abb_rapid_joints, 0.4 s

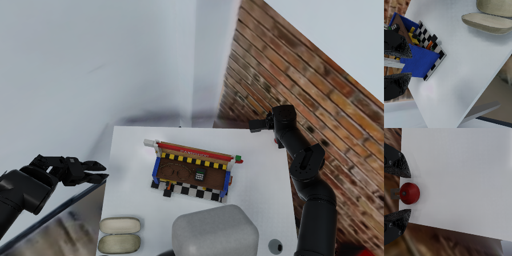R joints 101 -159 -62 -34 -13 13 61, 581 -378 15, 2 -26 -97, 100 5 0, 55. L joints -62 103 -71 -119 -121 -31 48, 350 350 225, 21 -56 -80, 84 52 -15, 24. Camera 75 47 1248, 41 -1 -91, 1 -100 2
T_ROB_R: MoveAbsJ [101.4,-158.6,-61.5,-34.0,-12.9,13.5,60.8], vmax, fine, tool0;
T_ROB_R: g_MoveTo 55.3;
T_ROB_L: MoveAbsJ [-62.5,103.1,-70.8,-119.4,-120.9,-31.3,48.0], vmax, fine, tool0;
T_ROB_L: g_MoveTo 24.3;

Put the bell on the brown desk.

T_ROB_R: MoveAbsJ [101.4,-158.8,-61.6,-34.0,-12.9,13.4,60.8], vmax, fine, tool0;
T_ROB_R: g_MoveTo 51.7;
T_ROB_L: g_MoveTo 25.5;
